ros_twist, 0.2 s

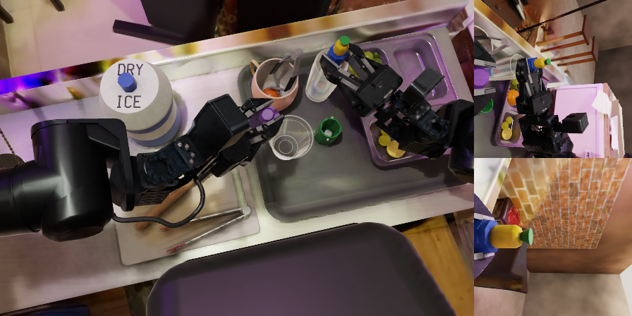R 446 -225 176, 84 54 0, 54 -84 -1, 31. L 330 -69 266, 39 -82 -42, -92 -39 -10, 22. Camera 152 15 821, 22 -4 -98, -20 -98 0

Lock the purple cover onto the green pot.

right_twist: {linear: {x: 0.000, y: 0.000, z: 0.000}, angular: {x: 0.00, y: 0.00, z: 0.00}}
right_gripper: {position: 0.015}
left_twist: {linear: {x: -0.001, y: -0.001, z: 0.000}, angular: {x: 0.00, y: 0.00, z: 0.01}}
left_gripper: {position: 0.005}
